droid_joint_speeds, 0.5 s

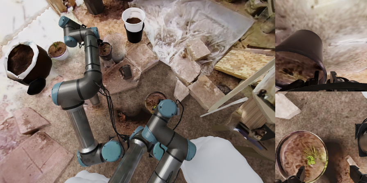R joints 57 -140 134 -88 -88 -118, 229 -130 235, 8 -2 -100, -99 8 -8, 87. L joints 102 -37 45 -97 -126 82, 814 298 156, 11 -58 -81, 94 32 -10, 26. Camera 107 1 1095, 29 0 -96, 0 -100 0

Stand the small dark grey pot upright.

[0.00, 0.00, 0.00, 0.00, 0.00, 0.00, 0.00, 0.00, -0.01, -0.12, 0.12, 0.00, 0.00, 0.69]
